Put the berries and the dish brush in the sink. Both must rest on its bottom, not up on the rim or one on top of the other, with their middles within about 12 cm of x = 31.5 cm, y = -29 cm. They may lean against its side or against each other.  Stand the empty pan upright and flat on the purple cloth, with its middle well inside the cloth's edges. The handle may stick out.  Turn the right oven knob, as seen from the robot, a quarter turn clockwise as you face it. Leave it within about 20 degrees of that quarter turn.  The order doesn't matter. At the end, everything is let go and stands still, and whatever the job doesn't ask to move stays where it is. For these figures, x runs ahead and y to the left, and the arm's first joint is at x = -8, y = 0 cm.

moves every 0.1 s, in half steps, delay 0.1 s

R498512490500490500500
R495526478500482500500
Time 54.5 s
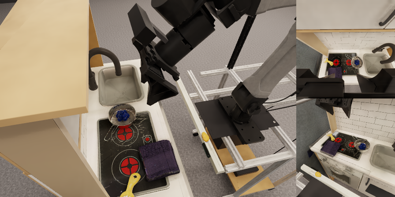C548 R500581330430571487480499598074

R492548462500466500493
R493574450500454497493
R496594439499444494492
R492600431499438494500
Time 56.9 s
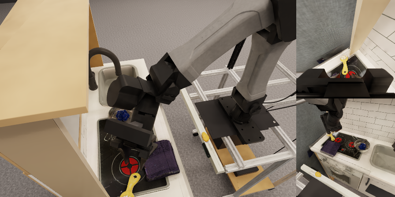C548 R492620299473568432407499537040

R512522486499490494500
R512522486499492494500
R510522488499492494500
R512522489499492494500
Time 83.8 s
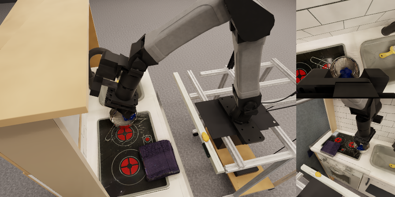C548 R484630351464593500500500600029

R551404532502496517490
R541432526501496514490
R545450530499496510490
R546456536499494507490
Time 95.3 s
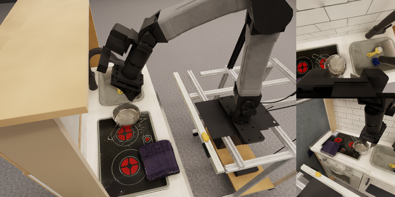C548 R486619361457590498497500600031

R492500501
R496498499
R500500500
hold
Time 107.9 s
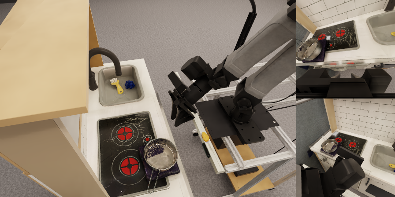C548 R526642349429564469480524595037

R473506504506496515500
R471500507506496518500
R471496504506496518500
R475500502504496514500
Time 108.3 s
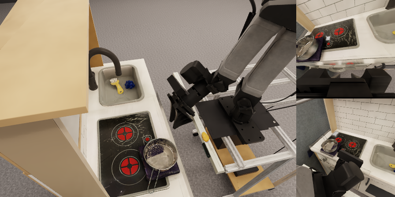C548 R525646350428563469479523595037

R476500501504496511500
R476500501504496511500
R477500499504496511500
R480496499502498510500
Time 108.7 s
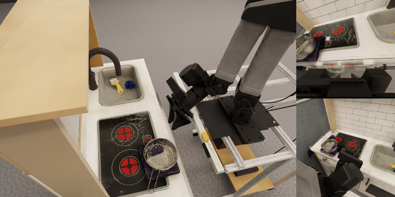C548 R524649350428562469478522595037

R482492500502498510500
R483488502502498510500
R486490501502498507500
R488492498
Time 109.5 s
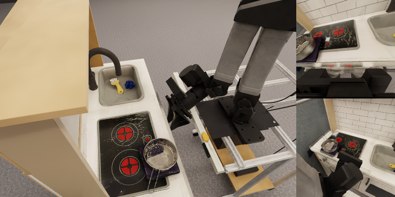C548 R522649350426560470477519595037

R493496499
R494496501
R494496501
R495496503
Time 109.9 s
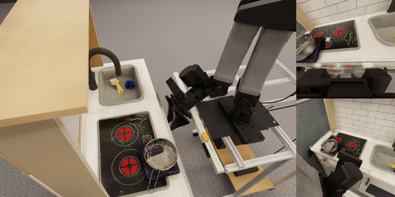C548 R522648349426560469476520595037

R495498503
R496498502
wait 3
R494504501
R489510501
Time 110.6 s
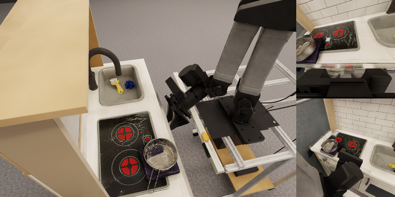C548 R521648350426559469476519595037

R487510500
R486506498
R487500500
R486500501
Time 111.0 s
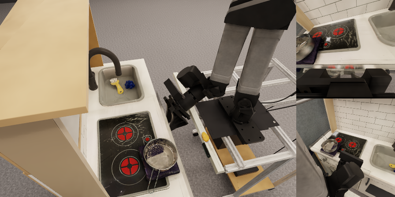C548 R521650349426560469476521595037

R487500500
R487500500
R487502500
R488502498
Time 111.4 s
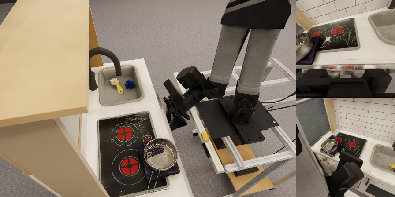C548 R521651349427560469477521595037

R488506498
R488506498
R490508497
R493508496
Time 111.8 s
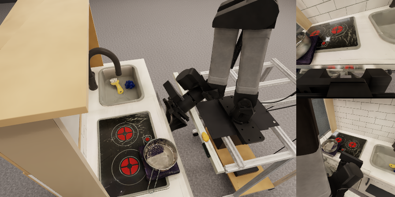C548 R520652349426560469477520595037

R494508498
R498506499
R497504503
R496502507
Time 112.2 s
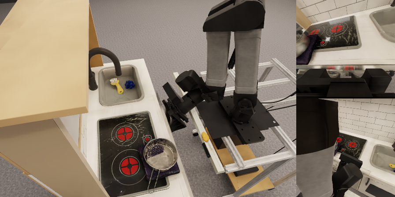C548 R520654349426560469477520595037

R495500512500500503495
R494500516500500503495
R494498513502498501487
R496498507502496501493
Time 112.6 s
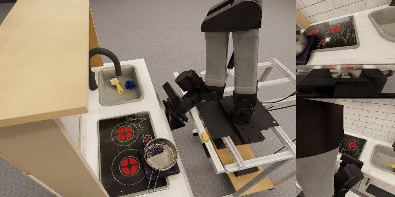C548 R519654350426560469477521595028

R496498507502498501473
R500496500500496503483
R499496502500496503490
R499496502500496503492
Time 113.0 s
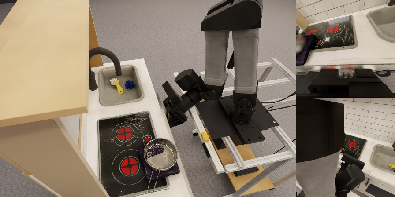C548 R519655351426560470478520595008

R498496499500496503492
R498496499500496503492
hold
hold
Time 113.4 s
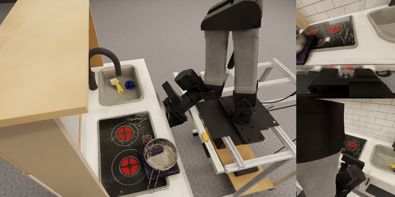C548 R519655351426560469477520595008

hold
hold
hold
hold
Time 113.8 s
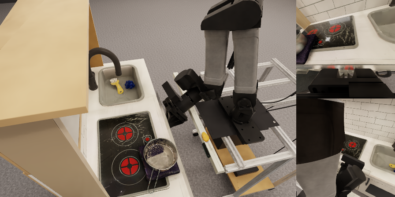C548 R519655351426560469476520595008

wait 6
R503498500
R506500502
R507500501500500500514
R507500501
R507500501
R505506509504506498485
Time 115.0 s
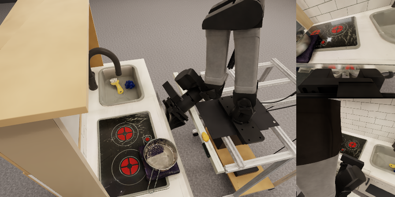C548 R520654350426558466474521594023

R505508509504506498486
R506508505
R507508501
R507508501
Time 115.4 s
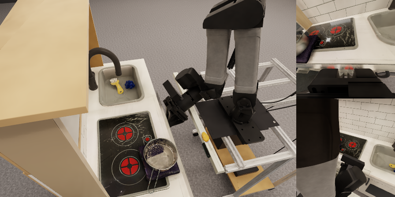C548 R519653351425558468474519595009

R507508501
R506508502499504494509
R507506501499502494509
R507504501499502494516
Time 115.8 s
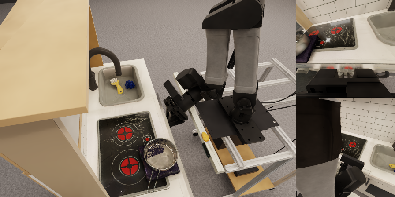C548 R519653351424557468474519595015

R506500502499502494509
R505492504499502494511
R505484507
R508468506
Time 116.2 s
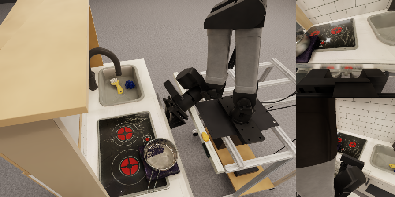C548 R519652351425557468474519595030

R511456509
R535452514502502491505
R561460517502500486505
R588462498504500477513
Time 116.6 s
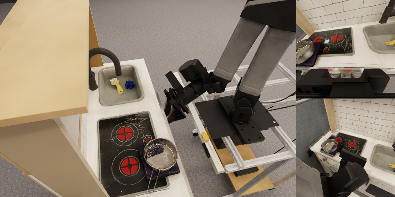C548 R519643355421554472476514596034

R604460472506498468510
R588440435505496465514
R573434418505500460507
R552434406503504453514
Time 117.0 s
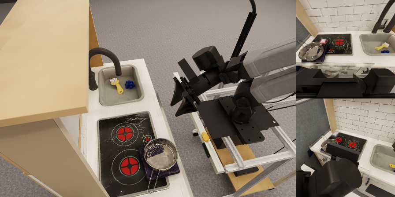C548 R525628353420555476474504596052

R539438418505518450508
R520446436511528452513
R502448454518534460506
R494460479520536467508
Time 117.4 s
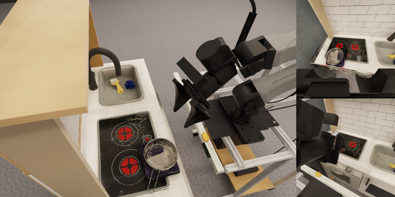C548 R526614332430565470465506593068

R493466496519534477500
R503482515516528484500
R511490522513520490500
R516500524510514491500
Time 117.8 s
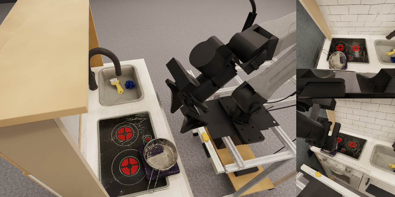C548 R522609328434572480475504597072

R517500520510510491500
R516498516509508492500
R514496514508506494500
R512496510507504495500
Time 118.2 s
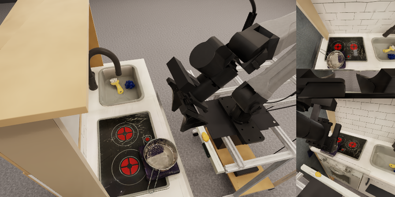C548 R523609329435574484479502598072

R509500508504502495500
R507502504
R504500501
hold
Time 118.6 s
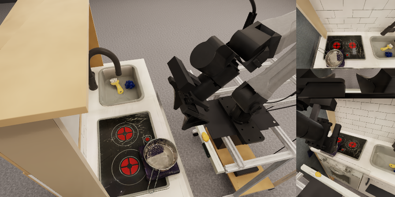C548 R524609330436576487480500598072

R498496499
R497496497
R497498497
hold
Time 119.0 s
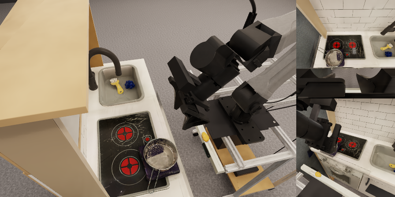C548 R525609330437576487480500598072

hold
hold
hold
hold
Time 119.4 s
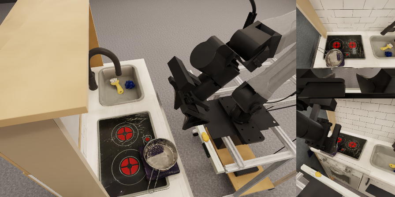C548 R525609330437576487480500598072

hold
hold
hold
hold
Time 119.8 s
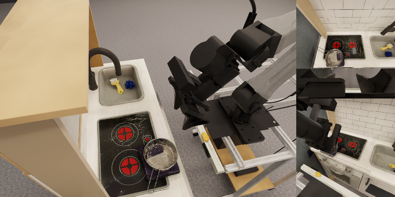C548 R525609330437576487480500598072

hold
hold
hold
hold
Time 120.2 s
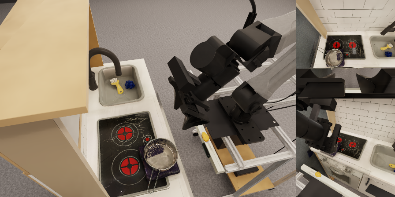C548 R525609330437576487480500598072

done
